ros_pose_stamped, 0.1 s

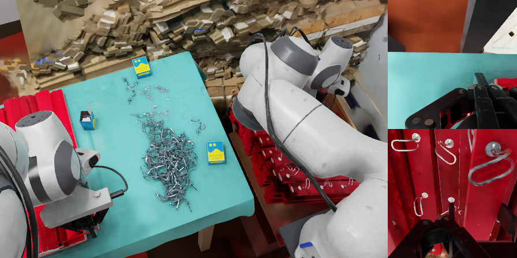R 443 -547 -247, -15 17 -97, 99 5 -14, 57. L 220 225 42, -47 -1 -88, -1 100 -1, 0. Camera -55 69 987, 43 -16 -89, -35 -94 0
right_pose: {position: {x: 0.4426, y: -0.5470, z: -0.2474}, orientation: {x: -0.689, y: -0.715, z: -0.011, w: 0.114}}
right_gripper: {position: 0.0569}
left_pose: {position: {x: 0.2203, y: 0.2252, z: 0.0418}, orientation: {x: 0.003, y: -0.971, z: 0.005, w: 0.241}}
left_gripper: {position: 0.0000}

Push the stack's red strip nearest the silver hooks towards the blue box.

right_pose: {position: {x: 0.4424, y: -0.5478, z: -0.2517}, orientation: {x: -0.689, y: -0.716, z: -0.011, w: 0.114}}
right_gripper: {position: 0.0876}
left_pose: {position: {x: 0.2487, y: 0.2302, z: 0.0395}, orientation: {x: -0.005, y: -0.970, z: 0.002, w: 0.242}}
